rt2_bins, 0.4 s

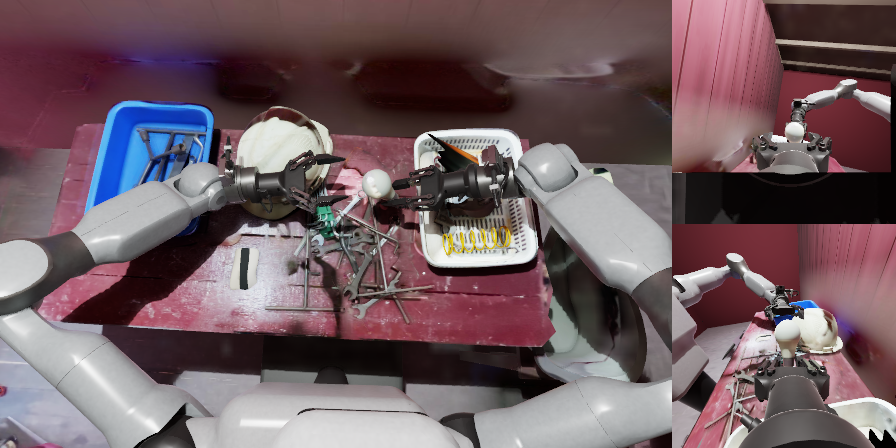R 463 -111 156, -2 87 -50, 99 -6 -13, 34. L 480 -18 212, 10 -99 8, -98 -9 17, 88. Camera 173 -12 972, 27 1 -96, 3 -100 0

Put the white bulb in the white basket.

0 127 88 133 71 127 139 255 128 128 128 128 128 128 1
